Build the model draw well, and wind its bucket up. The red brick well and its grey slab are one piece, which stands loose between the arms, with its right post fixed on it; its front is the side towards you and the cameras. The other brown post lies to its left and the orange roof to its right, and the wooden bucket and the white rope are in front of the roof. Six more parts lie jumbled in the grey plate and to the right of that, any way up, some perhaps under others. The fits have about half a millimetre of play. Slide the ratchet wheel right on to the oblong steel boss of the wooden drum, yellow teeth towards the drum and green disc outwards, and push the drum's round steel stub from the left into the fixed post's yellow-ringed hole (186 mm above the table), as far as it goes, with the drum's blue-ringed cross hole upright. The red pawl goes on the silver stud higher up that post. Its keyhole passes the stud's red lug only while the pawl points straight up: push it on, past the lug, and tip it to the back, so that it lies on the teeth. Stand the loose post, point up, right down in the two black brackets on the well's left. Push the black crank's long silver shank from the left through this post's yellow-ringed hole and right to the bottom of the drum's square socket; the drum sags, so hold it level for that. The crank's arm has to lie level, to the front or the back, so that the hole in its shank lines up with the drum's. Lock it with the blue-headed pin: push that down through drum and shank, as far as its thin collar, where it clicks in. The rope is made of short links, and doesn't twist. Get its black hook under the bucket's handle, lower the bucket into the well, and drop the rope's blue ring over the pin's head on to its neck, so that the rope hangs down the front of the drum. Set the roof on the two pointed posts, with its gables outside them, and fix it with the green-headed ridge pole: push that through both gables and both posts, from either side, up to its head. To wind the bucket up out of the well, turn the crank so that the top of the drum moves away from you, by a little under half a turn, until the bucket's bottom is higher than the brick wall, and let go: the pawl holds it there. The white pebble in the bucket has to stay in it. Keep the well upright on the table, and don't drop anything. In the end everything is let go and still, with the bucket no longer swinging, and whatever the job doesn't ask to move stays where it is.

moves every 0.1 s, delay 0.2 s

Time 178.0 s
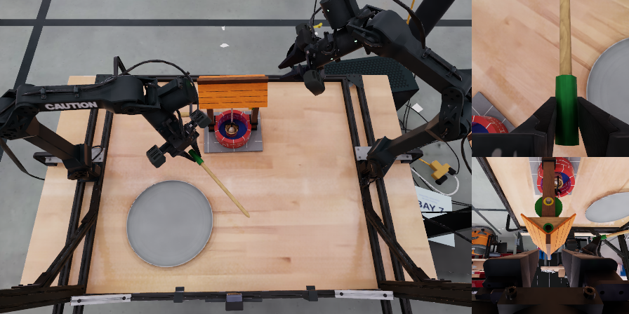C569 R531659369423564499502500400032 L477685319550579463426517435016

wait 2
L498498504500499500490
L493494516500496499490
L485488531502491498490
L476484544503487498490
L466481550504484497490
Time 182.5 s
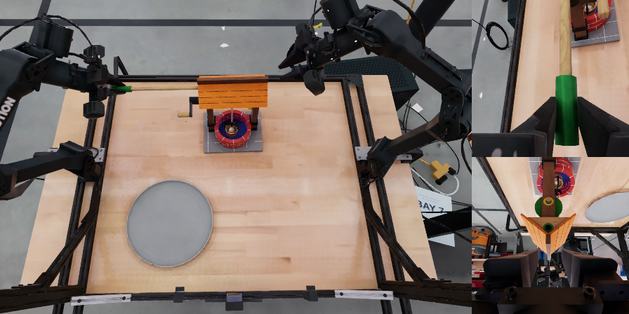C569 R531659369423564499502500400032 L428673365562575526503531405016

L504500500
L505500500
L505500501
L504500501
L504500501
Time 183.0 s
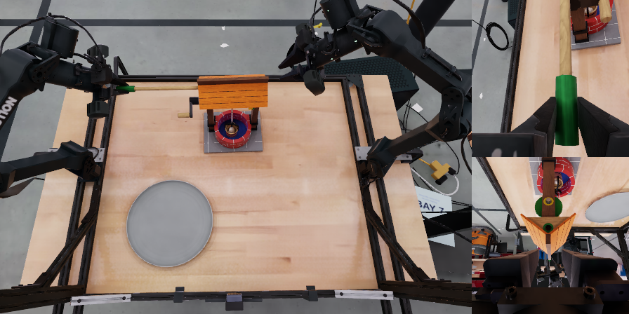C569 R531659369423564499502500400032 L431673365561575526503531405016

L505500500
L505500500
L505500500
L504500500
L504500501
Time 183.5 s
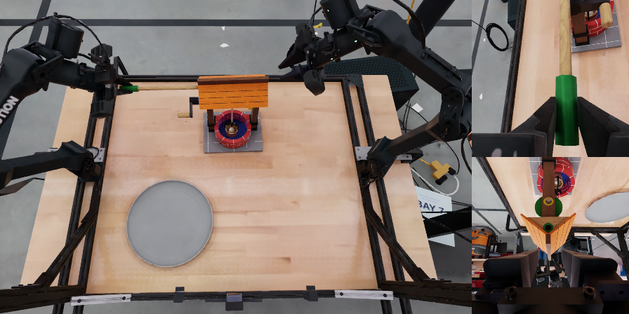C569 R531659369423564499502500400032 L433673365561575526503531405016

L504500501
L502500500
hold
hold
hold
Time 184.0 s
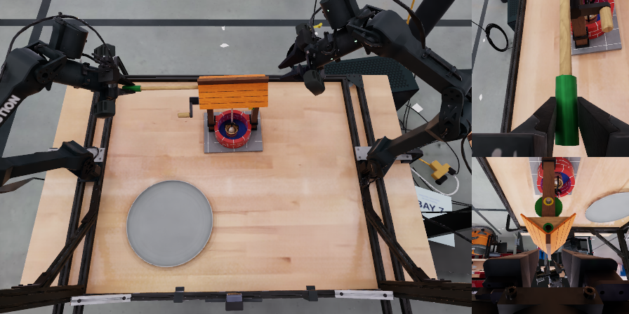C569 R531659369423564499502500400032 L434673365561575526503530405016

hold
L503500500
L505500500
L509500500
L513500500
L515500501
L515499501
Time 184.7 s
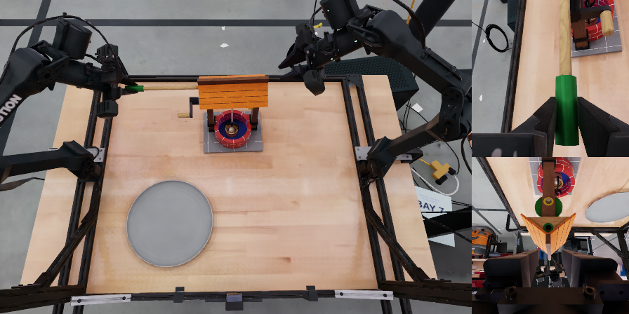C569 R531659369423564499502500400032 L438673365561575526503531405016

L509500500
L509500500
L512500500499500499490
L509500501
L509500500
